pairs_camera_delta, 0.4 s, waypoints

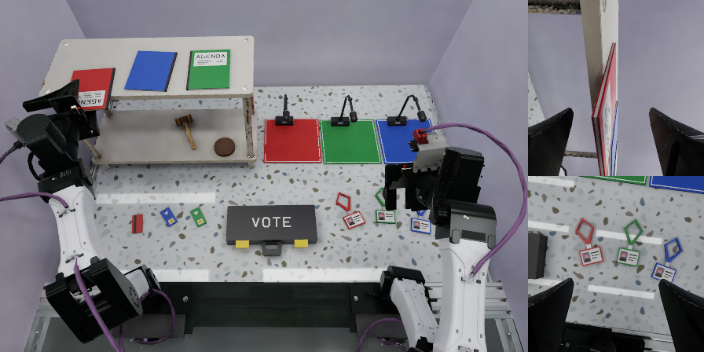R 322 32 810, -8 -30 95, 99 -13 4, 87. L -416 -178 810, -26 -79 55, -4 -56 -82, 82. Camera 964, -2 -49 -87

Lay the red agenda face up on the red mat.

L: position x=+0 y=+2 z=+4 rotation rx=-0.6 ry=+0.4 rz=-0.1 grip=-1
